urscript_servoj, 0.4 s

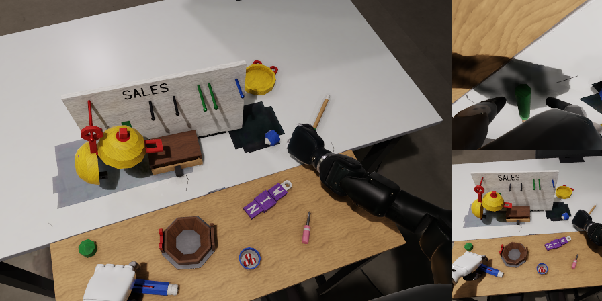R joints -46 -38 53 19 -82 -2 22, 584 -269 10, 41 -37 -84, 66 75 -1, 45, tips -31 77 171, -33 141 178, -32 98 117, -52 101 114, -69 103 109. L joints -2 35 -7 -38 55 6 -54, 333 223 30, 19 -20 -96, 91 -33 24, 58, tips -7 75 175, -7 148 186, 6 98 122, 25 101 123, 44 103 122. Camera 141 72 862, 48 -13 -87, -25 -97 0
servoj([-0.8061, -0.6656, 0.9308, 0.3241, -1.4242, -0.0329, 0.3925]) # right
rq_move(137) # right
set_thumb([-0.031, 0.077, 0.171]) # right
set_index([-0.033, 0.141, 0.178]) # right
set_middle([-0.032, 0.098, 0.117]) # right
set_ring([-0.052, 0.101, 0.114]) # right
set_little([-0.069, 0.103, 0.109]) # right
servoj([-0.0411, 0.6133, -0.1146, -0.6600, 0.9564, 0.1060, -0.9465]) # left
rq_move(103) # left
set_thumb([-0.007, 0.075, 0.175]) # left
set_index([-0.007, 0.148, 0.186]) # left
set_middle([0.006, 0.098, 0.122]) # left
set_ring([0.025, 0.101, 0.123]) # left
set_little([0.044, 0.103, 0.122]) # left

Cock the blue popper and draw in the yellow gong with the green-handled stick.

servoj([-0.8044, -0.6566, 0.9337, 0.3442, -1.4288, -0.0311, 0.3786]) # right
rq_move(144) # right
rq_move(109) # left
set_thumb([-0.007, 0.074, 0.175]) # left
set_index([-0.007, 0.149, 0.186]) # left
